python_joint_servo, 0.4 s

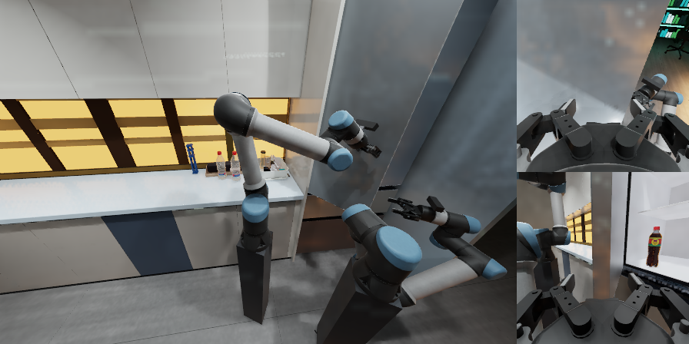R joints -242 66 -103 -143 56 0, 376 -370 125, 10 99 1, 99 -10 0, 85. L joints -251 -102 122 -163 -71 -14, 375 -181 392, 55 -60 -58, -74 -68 0, 85. Camera -460 52 666, 81 32 -49, 37 -93 0
right.servo_j([-4.221, 1.146, -1.793, -2.491, 0.972, -0.001])
right.gripper.move(0.085)
left.servo_j([-4.384, -1.773, 2.124, -2.837, -1.237, -0.248])
left.gripper.move(0.085)

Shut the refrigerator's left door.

left.servo_j([-4.362, -1.705, 2.069, -2.845, -1.207, -0.268])
